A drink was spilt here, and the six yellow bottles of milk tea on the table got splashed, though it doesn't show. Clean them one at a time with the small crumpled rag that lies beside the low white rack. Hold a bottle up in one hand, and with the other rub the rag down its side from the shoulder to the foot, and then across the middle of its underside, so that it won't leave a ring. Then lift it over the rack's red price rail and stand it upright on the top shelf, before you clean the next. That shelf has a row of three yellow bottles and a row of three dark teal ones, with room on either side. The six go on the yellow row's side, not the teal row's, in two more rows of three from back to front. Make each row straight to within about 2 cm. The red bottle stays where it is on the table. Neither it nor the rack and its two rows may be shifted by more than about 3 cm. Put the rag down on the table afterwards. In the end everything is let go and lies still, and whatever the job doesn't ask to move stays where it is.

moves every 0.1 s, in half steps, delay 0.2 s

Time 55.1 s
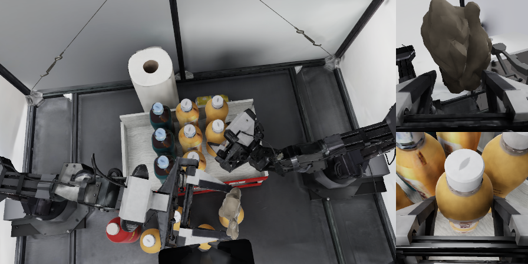C570 R509705322439559553565498576066 L513627260599498484484510402057

hold
R502500502502500500514
R500500500500500500505
hold
hold
hold
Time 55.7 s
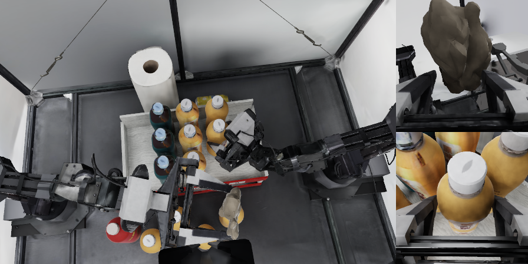C570 R509705323439558554565497576069 L514627260599498484484510402057

hold
R511482489500498500500
R520464482500496500500
R534434451498484500500
R541414424498474500500
R535414389496458500500
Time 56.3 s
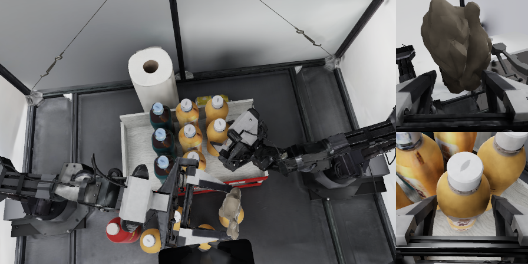C570 R511702321439559553564497577069 L514627260599498484484510402057

R527426366494446497500
R522444360493438493500
R522454360493434491500
R522486374493434489500
R523512384493432489500
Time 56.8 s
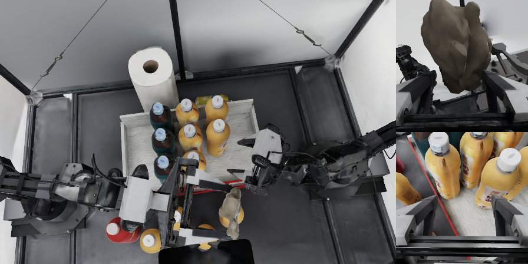C570 R518686298427563528533496594069 L514627260599498484484510402057

R523546406494434485500
R527578419496434481500
R523588440498446482500
R521584452498454484500
R516566464497466488500
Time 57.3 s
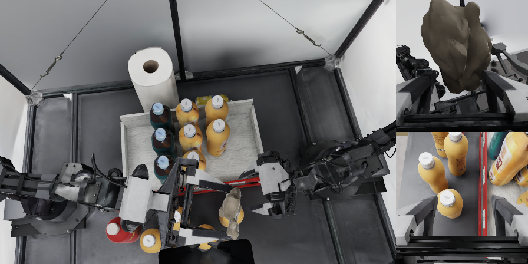C570 R524693276431571488480497598069 L514627260599498484484510402057

R509552473497478490500
R504536482497490492500
R501524488497496494500
R501516492
R499514494
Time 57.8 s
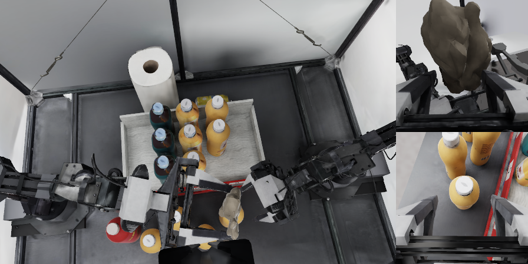C570 R527702271439575474460499592069 L514627260599498484484510402057

R499514494
R498514496
R498512498
R500506498
hold
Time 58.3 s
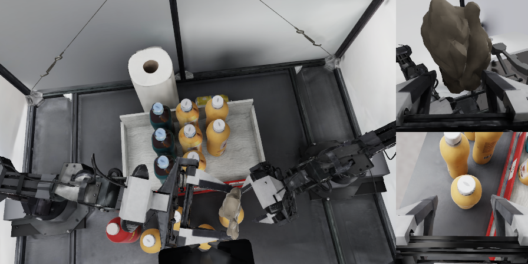C570 R527703270440575473460500592069 L514627260599498484484510402057

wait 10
R496522500
R492542499
R486570498
R482590498
R480592498
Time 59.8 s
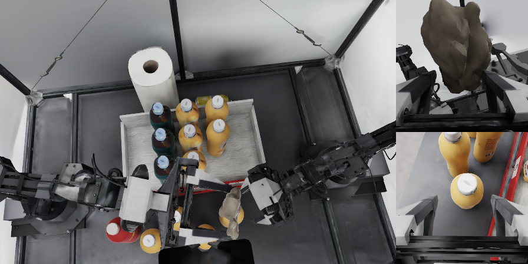C570 R526709270441576473460501592069 L514627260599498484484510402057

R478586498
R480570496
R480556496
R482542496
R484534496
